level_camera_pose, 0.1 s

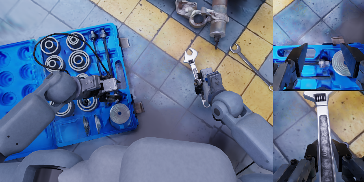R 251 1323 259, -14 88 46, 96 0 28, 23. L -62 1230 203, 57 81 12, 19 1 -98, 52. Camera 1442, 0 99 16, 100 0 0
R563831315486588546596500528023 L484808301557581512519501402052

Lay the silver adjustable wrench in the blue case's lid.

R552826313473587542584500555000 L491807301556583503506500400050
